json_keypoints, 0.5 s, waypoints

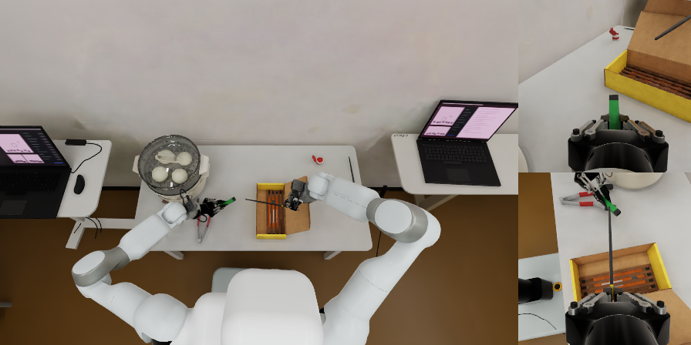R 469 -113 219, 5 37 -93, 99 -16 -1, 5. L 510 159 106, 43 -66 -61, -84 -55 0, 18. Camera 58 -16 1413, 43 1 -90, 3 -100 0
{"right": {"points": [462.8, -157.9, 330.3, 456.8, -111.4, 219.1, 481.4, -115.4, 218.9]}, "left": {"points": [457.5, 238.4, 179.4, 493.8, 148.8, 105.9, 525.6, 169.6, 106.0]}}

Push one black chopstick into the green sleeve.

{"right": {"points": [434.9, -119.4, 253.3, 422.5, -74.8, 142.1, 442.5, -74.1, 142.0]}, "left": {"points": [429.8, 264.5, 177.2, 448.9, 170.9, 104.0, 468.0, 176.9, 104.0]}}
